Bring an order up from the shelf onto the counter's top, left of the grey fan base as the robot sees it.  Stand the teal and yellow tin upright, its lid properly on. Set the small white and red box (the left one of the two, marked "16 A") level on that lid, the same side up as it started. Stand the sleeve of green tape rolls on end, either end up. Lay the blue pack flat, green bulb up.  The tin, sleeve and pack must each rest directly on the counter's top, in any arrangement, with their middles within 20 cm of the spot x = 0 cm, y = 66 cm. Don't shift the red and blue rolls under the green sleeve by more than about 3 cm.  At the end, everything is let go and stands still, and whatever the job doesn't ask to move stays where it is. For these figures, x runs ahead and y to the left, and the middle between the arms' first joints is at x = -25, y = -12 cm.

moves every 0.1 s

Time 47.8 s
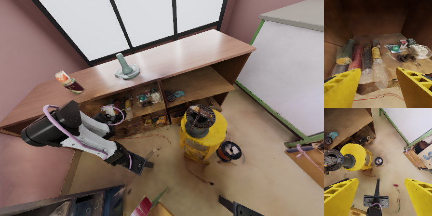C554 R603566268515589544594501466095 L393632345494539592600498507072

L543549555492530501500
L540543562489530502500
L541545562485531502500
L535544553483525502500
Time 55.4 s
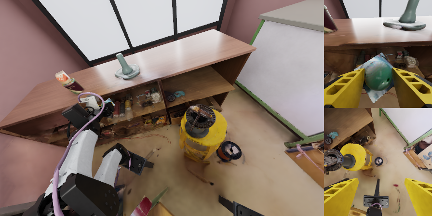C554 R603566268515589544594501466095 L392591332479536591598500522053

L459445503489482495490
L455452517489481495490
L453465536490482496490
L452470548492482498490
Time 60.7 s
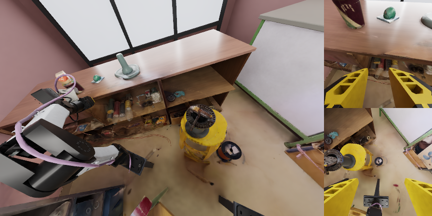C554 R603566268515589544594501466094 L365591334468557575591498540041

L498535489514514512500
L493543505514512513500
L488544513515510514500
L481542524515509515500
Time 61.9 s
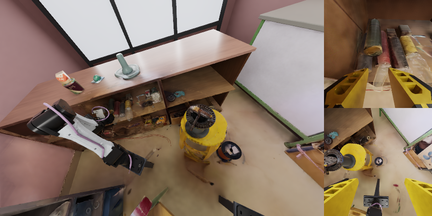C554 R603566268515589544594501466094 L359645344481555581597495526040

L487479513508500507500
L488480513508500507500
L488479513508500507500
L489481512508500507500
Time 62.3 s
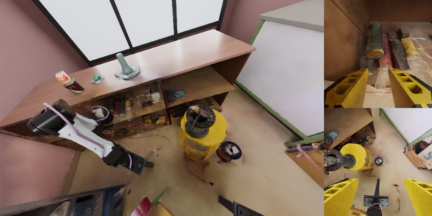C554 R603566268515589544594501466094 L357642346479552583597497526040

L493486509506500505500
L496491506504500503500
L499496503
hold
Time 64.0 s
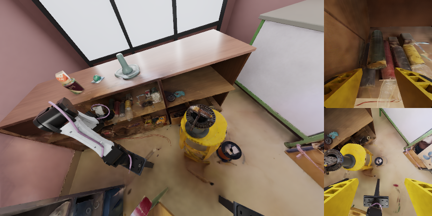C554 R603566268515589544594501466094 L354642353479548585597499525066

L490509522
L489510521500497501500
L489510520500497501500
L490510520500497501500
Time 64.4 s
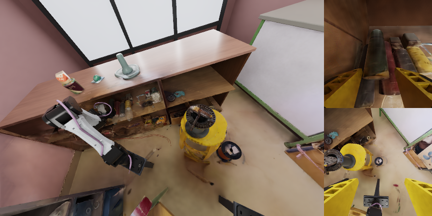C554 R603566268515589544594501466094 L353646360479548585597498525066

L490509520500497501500
L492507517
L493505515500499502500
L495503509
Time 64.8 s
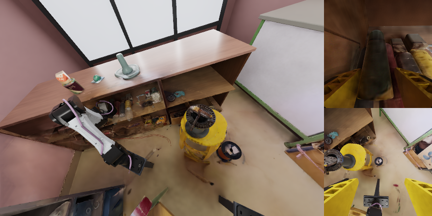C554 R603566268515589544594501466094 L351649366479548585597499524066

L495501504
L496501500
L497501499
L497501499
L497502499499498501495
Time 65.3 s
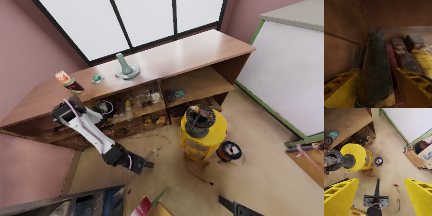C554 R603566268515589544594501466094 L350649367479548585597499525065

L497501499500499501495
L498501499
hold
hold
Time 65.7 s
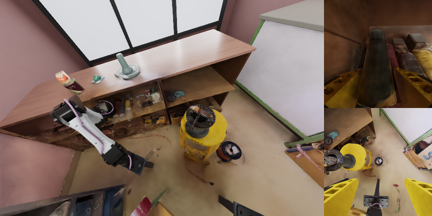C554 R603566268515589544594501466094 L350650367478548585597499525062

hold
L499499500500500500460
L499499501500500500460
L500499501500500500460
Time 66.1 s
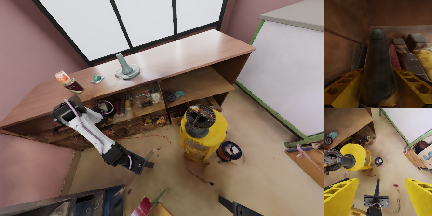C554 R603566268515589544594501466094 L350650367478548585597500526054

L499499501500500500460
L500499501500500500460
L499499500
L500499500
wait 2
L499489499503500501490
L498478498506501503490
L500471493507501504490
L504463489508502505490
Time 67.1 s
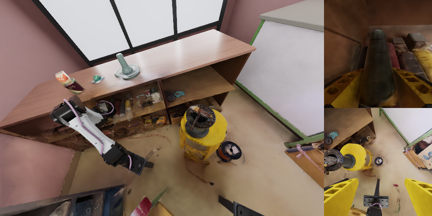C554 R603566268515589544594501466094 L351650365478549585597499526054

L510461479506502504490
L516461473505502504490
L527461461503502503490
L536463451502503501490
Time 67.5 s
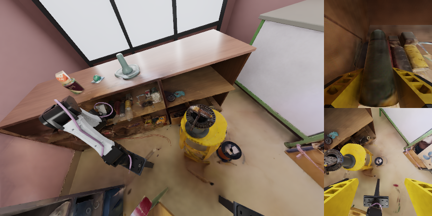C554 R603566268515589544594501466094 L358644354477551583596498527054

L542460441501503501490
L544457437501502501490
L543454440501502501490
L541455444501502500490
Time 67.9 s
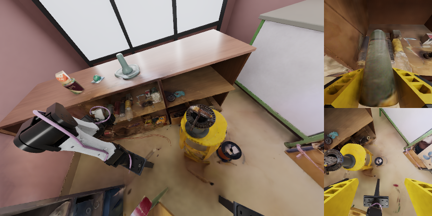C554 R603566268515589544594501466094 L370631334475552582595499530054

L536457451501503499490
L535462454499503497490
L534465457498503494490
L534467459498503492490
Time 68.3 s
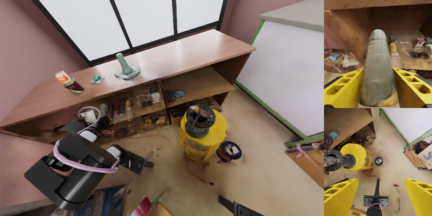C554 R603566268515589544594501466094 L376614319469548582594503533054

L526453464499502492490
L518436469502501494490
L509425482503499496490
L503423492504496496490
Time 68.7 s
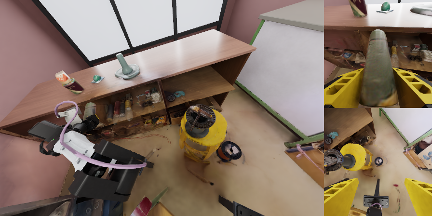C554 R603566268515589544594501466094 L376592309463548580591503540054

L500430517505496499490
L496433534507494502490
L497452559507493501490
L493460571507489502490
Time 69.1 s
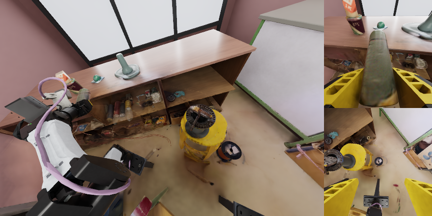C554 R603566268515589544594501466094 L379576323467547581593501538054

L490471578507487502490
L486474578509486504490
L485483562510486505490
L486485550512488506490
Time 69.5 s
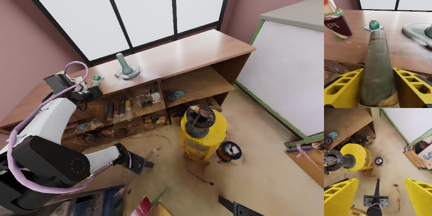C554 R603566268515589544594501466094 L379581347465554577591500541054

L488490532513491506490
L490494522513494506490
L494500509509496505490
L498508502505498502490
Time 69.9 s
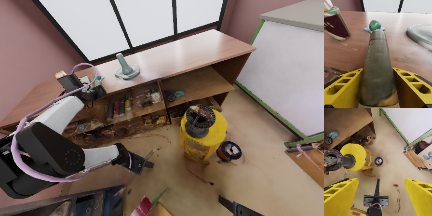C554 R603566268515589544594501466094 L377585353461550577589501545054

L500504501503499502490
L500503500
L500502499
L500502499
L501502499
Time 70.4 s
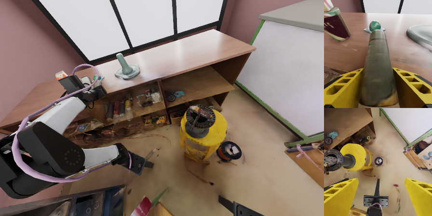C554 R603566268515589544594501466094 L377585353460549578589501545054

L501502499
hold
hold
L501500498
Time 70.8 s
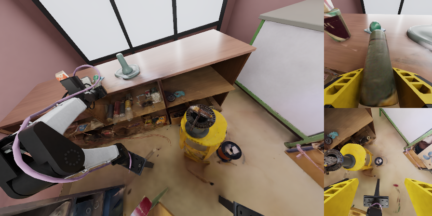C554 R603566268515589544594501466094 L377586354459548578589501545054

L501500498
L501500498
L500500498
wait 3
L500500499500500499525
L500500499500500499525
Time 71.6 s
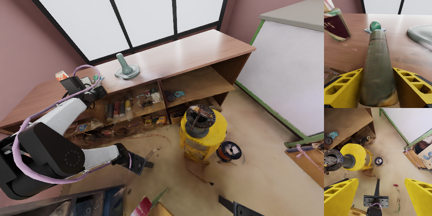C554 R603566268515589544594501466094 L377586353459548578589501546066

L500500500500500499522
hold
L501506499491500496500
L501512497483500491500
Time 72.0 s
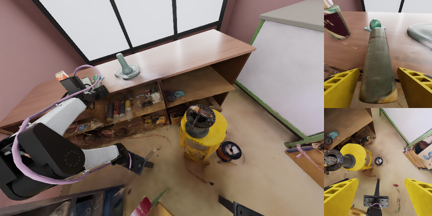C554 R603566268515589544594501466094 L378586352460551576589501546077

L500508499477500489500
L499508501475500487500
L501510500473501487500
L501513497471500486500
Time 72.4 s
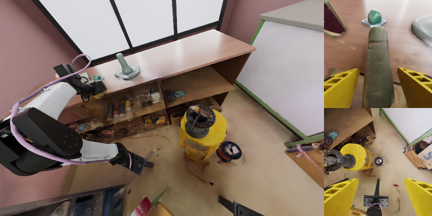C554 R603566268515589544594501466094 L376584355466569564589501546077

L501515498470500486500
L500516500470500485500
L497519504471500486495
L495521508472500486495
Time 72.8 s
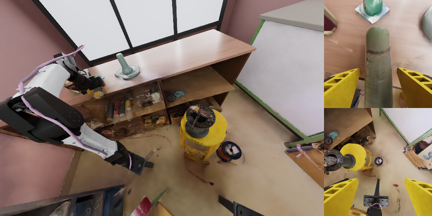C554 R603566268515589544594501466094 L374584361476585546589501546074

L494519513478501489494
L493516516484501492500
L498513506489501494500
L501510498492500496500
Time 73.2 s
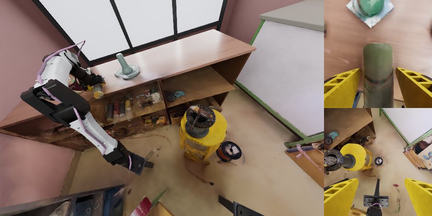C554 R603566268515589544594501466094 L370587367481592535589501546070

L503509493493500497500
L502507496495501498500
L501506499497501498500
L500507500497501498500
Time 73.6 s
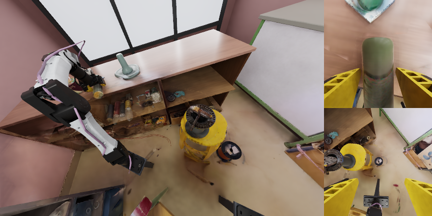C554 R603566268515589544594501466094 L371587365482593533589501546070

L500507501
L500506501
L500503500
hold
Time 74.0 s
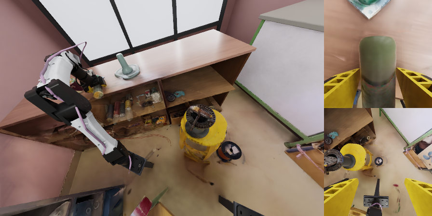C554 R603566268515589544594501466094 L371589365484594530589501545070

hold
hold
L500499501501500500460
L500499501501500500460
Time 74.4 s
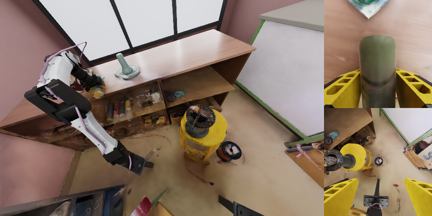C554 R603566268515589544594501466094 L371589365484594530589501545053

L500499500501500500460
L500499500501500501460
L499499501501500501460
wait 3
L497487505505500502490
L495474510508500504490
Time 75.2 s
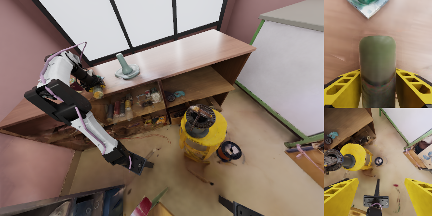C554 R603566268515589544594501466094 L371589366484594530589501545053

L493462513515499507490
L492451515521499510490
L494448511529499514490
L495442508535499517490
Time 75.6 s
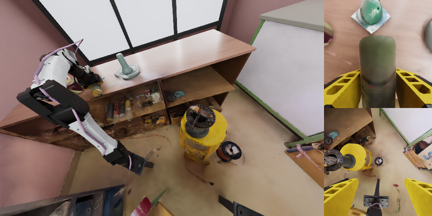C554 R603566268515589544594501466094 L370583367477587543589501545053

L496438507541499520490
L493432513545499522490
L491434516546499523490
L490435517546499523490
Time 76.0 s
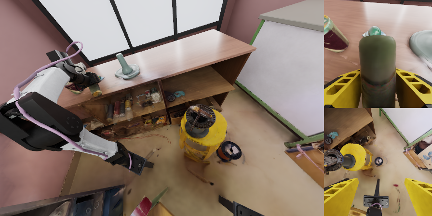C554 R603566268515589544594501466094 L371575365465565568589501545053

L491437516547499523490
L493434513547499523490
L494434510548499523490
L495432508548499523490
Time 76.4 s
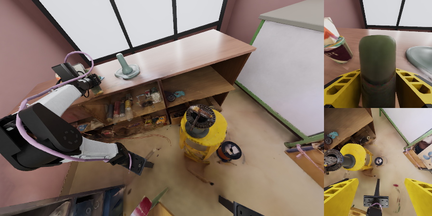C554 R603566268515589544594501466094 L370571367457533584589501545053

L496435505547499523490
L498437501546499522490
L500440497545499521490
L501444496544500521490
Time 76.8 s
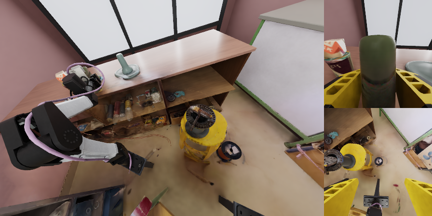C554 R603566268515589544594501466094 L370566369454498589589501546054

L501454495539500519490
L502461493535500517490
L503473491528500513490
L503484491522500510490
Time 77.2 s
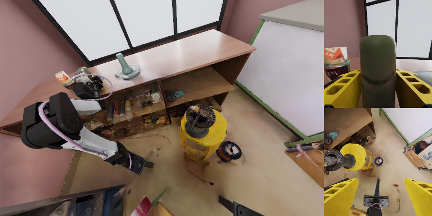C554 R603566268515589544594501466094 L369566370456474586589501546054

L502494493514500506490
L500501497508500503490
L500501498504500502490
hold
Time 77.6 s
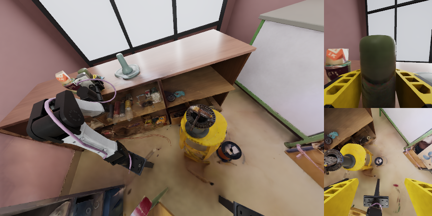C554 R603566268515589544594501466094 L370567369457467584589501546054

hold
L498501501
L498501501
hold
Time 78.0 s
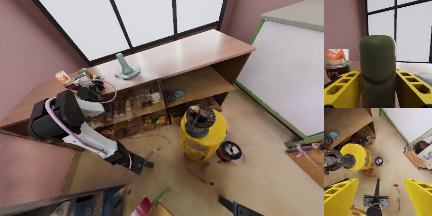C554 R603566268515589544594501466094 L369567369457466584589501546054

hold
hold
hold
hold
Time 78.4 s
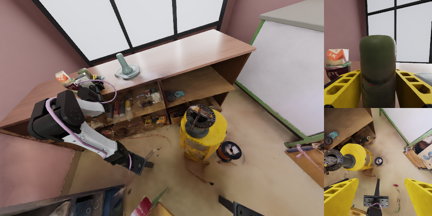C554 R603566268515589544594501466094 L369567369457465583589501546054

L499500501500500499537
L499500501500500499537
L499500501500499499531
hold
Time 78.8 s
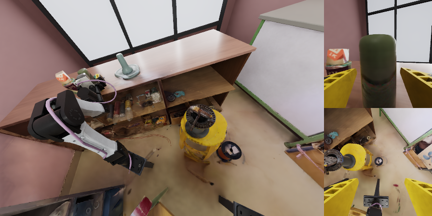C554 R603566268515589544594501466094 L369567369457465583589501546089

L505505492496500498500
L509510483492500496500
L518510465489500494500
L525505452489500494500
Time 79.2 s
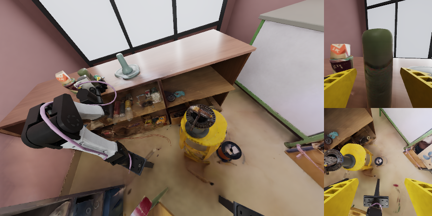C554 R603566268515589544594501466094 L372570363456474586589501546089

L526495449493500496500
L523493454495500497500
L513503474495500497500
L506512489494500497500
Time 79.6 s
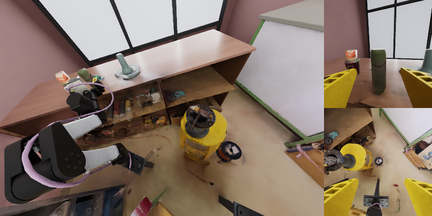C554 R603566268515589544594501466094 L379562349456473586589501546089

L501519499494500496500
L500518500494500497500
L501514499496500498500
L501511498497500498500
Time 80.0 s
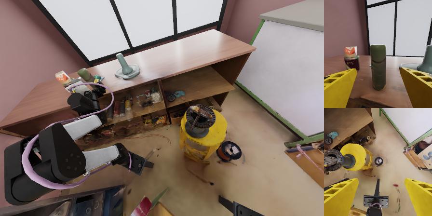C554 R603566268515589544594501466094 L379565350455477587589501546089

L501507498
L501502498
L501498498
L501496498
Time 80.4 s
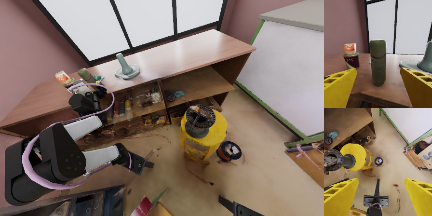C554 R603566268515589544594501466094 L379568349455480587589501546089

L501496498
L501497499
hold
hold
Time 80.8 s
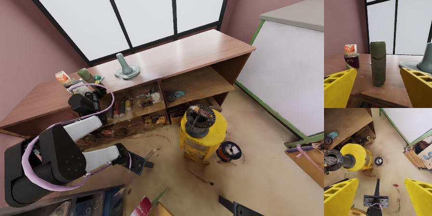C554 R603566268515589544594501466094 L379567349455480587589500546089

hold
hold
hold
hold
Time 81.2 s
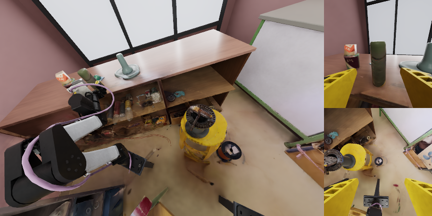C554 R603566268515589544594501466094 L379567349455480587589500546089

hold
hold
hold
hold
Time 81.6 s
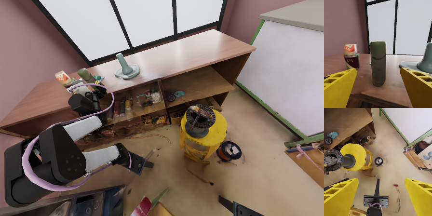C554 R603566268515589544594501466094 L379567349455480587589500546089

hold
hold
hold
hold
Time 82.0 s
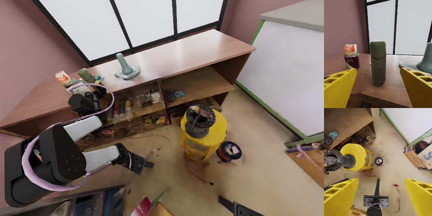C554 R603566268515589544594501466094 L379567349455480587589500546089

done
